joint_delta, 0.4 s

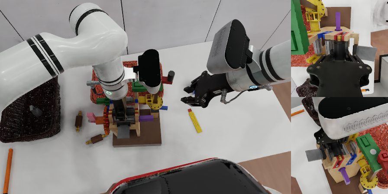R joints 45 77 -78 -118 -93 -106 186, 318 -120 339, 27 46 -85, 86 -51 0, 25. L joints -92 -83 139 68 82 87 -144, 349 54 243, 0 -3 -100, -98 18 -1, 26. Camera 112 38 792, 44 -10 -89, -21 -98 0

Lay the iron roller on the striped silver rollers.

R500500500500500500500501 L504497502504503496497495
